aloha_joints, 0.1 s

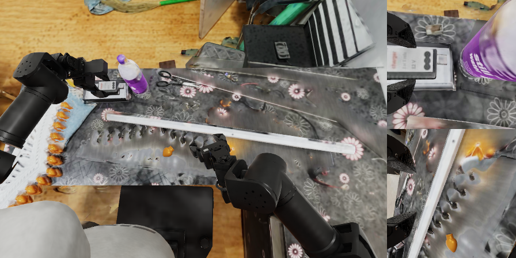R joints 4 -55 12 -137 93 -60 46, 351 -195 143, 52 21 -83, -38 92 0, 67. L joints -49 26 -44 -53 -28 16 -68, 589 236 51, 16 -23 -96, -99 -7 -14, 54. Camera 194 -162 854, 26 1 -96, 4 -100 0
[-0.849, 0.448, -0.768, -0.931, -0.493, 0.271, -1.191, 0.59, 0.078, -0.958, 0.215, -2.390, 1.617, -1.044, 0.807, 0.73]

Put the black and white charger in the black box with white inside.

[-0.855, 0.435, -0.772, -0.894, -0.492, 0.251, -1.175, 0.15, 0.078, -0.958, 0.215, -2.390, 1.617, -1.044, 0.807, 0.74]
